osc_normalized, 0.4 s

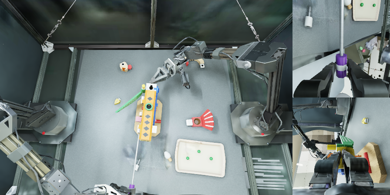R 167 10 124, -64 76 -12, 10 -7 -99, 0. L -270 87 134, -6 -68 -73, -8 -73 68, 17. Camera -146 29 828, 32 1 -95, 1 -100 0

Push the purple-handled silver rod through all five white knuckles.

[0.000, 0.000, 0.000, 0.000, 0.000, 0.000, 1.00, 0.030, -0.018, 0.002, -0.002, -0.007, 0.012, 1.00]
